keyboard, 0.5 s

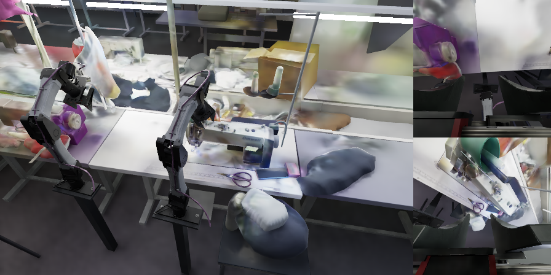R 4 714 889, 13 86 49, 77 -40 49, 52. L -639 728 1033, 12 87 48, 97 0 -23, 87. Camera 1044, 0 67 74, 100 0 0

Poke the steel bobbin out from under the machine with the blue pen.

R> r21 w20 q16 l11 x13
